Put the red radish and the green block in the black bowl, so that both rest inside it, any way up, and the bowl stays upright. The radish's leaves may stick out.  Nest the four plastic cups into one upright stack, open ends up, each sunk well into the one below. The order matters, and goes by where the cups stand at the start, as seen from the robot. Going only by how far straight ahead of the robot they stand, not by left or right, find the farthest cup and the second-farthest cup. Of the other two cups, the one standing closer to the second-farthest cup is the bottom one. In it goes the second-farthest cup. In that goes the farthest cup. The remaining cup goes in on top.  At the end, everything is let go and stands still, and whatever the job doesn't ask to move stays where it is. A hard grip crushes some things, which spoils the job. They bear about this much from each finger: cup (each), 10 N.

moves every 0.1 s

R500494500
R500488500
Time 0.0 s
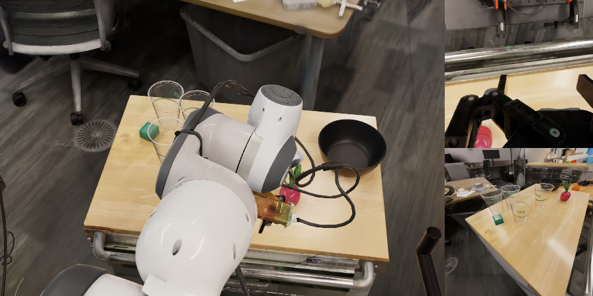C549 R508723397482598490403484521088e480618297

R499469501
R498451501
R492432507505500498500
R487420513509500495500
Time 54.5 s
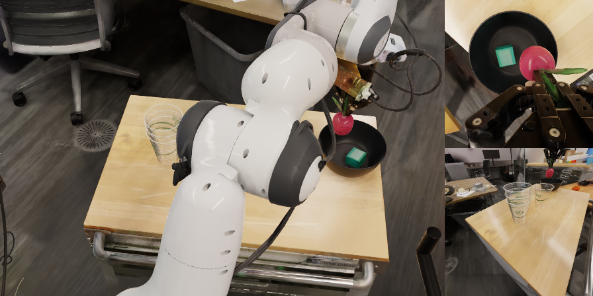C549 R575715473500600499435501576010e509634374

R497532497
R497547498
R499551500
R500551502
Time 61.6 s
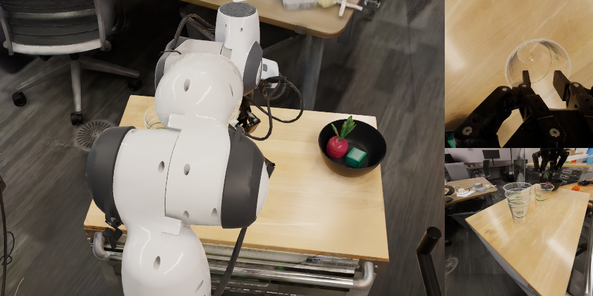C549 R507721461500600500435500576036e487617349

hold
R500505499
R500511499
R500522499500500500515
R500531499500500500515
R500535498500500500513
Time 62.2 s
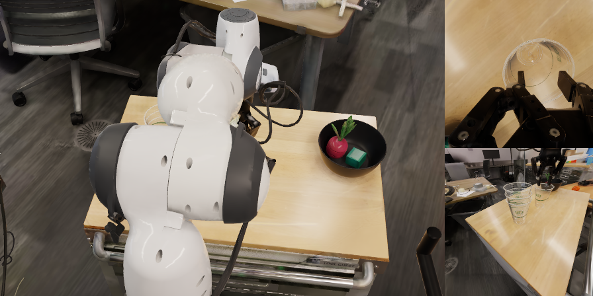C549 R508726461500600499435500576050e487617351

R499534496
R499527496
R499520496
R499511496
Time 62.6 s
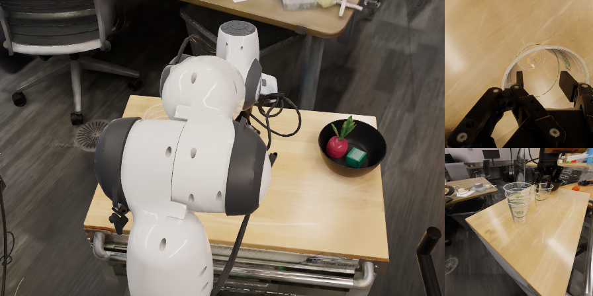C549 R508733462500600499435500576051e488618354

R499510494
R499509494
R499509494
R499509494
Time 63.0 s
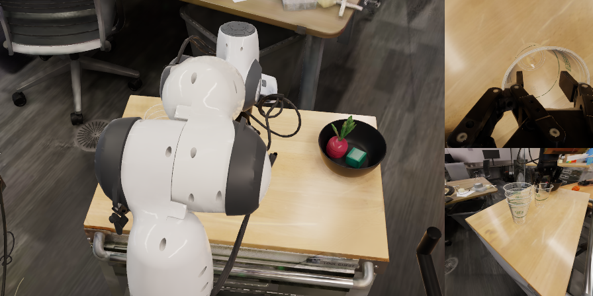C549 R508733462500600500435500576051e488618354

R499508494
R499508494
R499508494
R499507494
R499501494
R499494494
R499474494
R499454494
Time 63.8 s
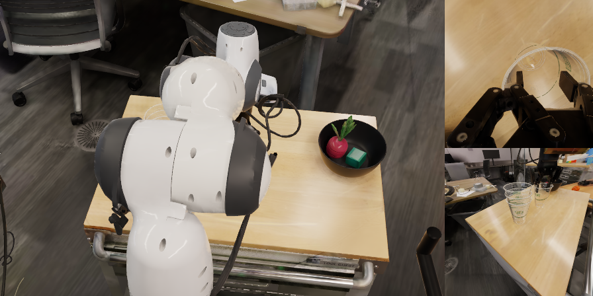C549 R508733462500600500435500576051e488618354

R499429493
R499410493
R495402493
R492402493
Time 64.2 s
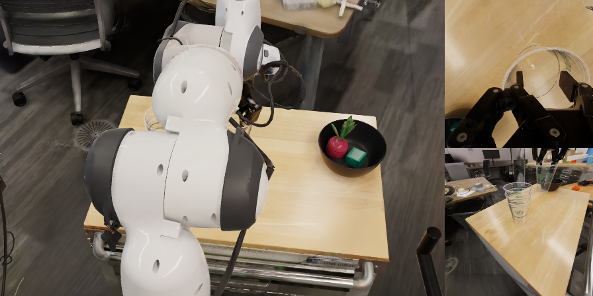C549 R508710462500600501434500576051e486616347

R476418497
R462434502
R440460508
R425479512
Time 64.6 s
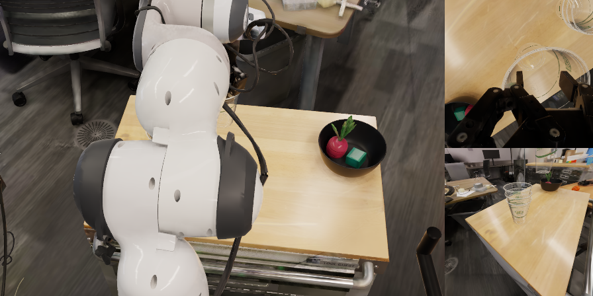C549 R499692463500600502434499575051e484615343

R419493514
R420501515
R434503514498502500500
R446502512
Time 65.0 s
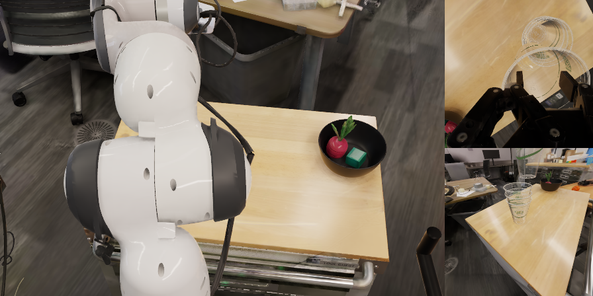C549 R472692468500600501434499575051e481616347

R464499509
R477497507
R489495504
R496495502
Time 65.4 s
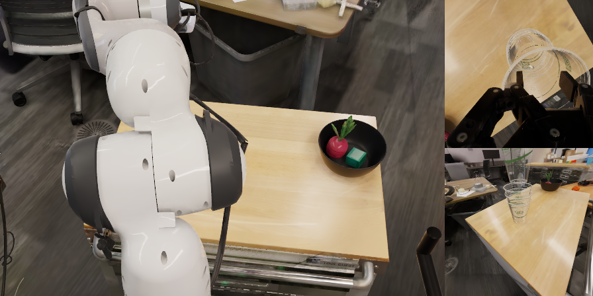C549 R464693470499600501434499575051e480617350

R500494500
R500494499
R500494498
R501495498
